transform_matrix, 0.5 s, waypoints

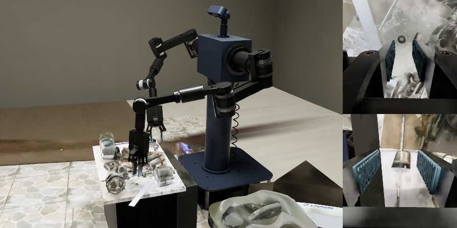R 402 -6 62, 9 49 -87, 99 -17 1, 49. L 604 316 62, 11 7 -99, 57 -82 0, 24. Camera 951 1737 894, -32 -88 -34, -94 34 0
right matrix: 0.146 0.985 0.092 0.402 0.856 -0.172 0.488 -0.006 0.496 0.008 -0.868 0.062; gripper: 0.049
left matrix: 0.815 0.569 0.109 0.604 0.565 -0.822 0.071 0.316 0.130 0.003 -0.991 0.062; gripper: 0.024

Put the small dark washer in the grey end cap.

right gripper: 0.048
left matrix: 0.813 0.572 0.111 0.606 0.567 -0.820 0.075 0.320 0.133 0.002 -0.991 0.061; gripper: 0.025
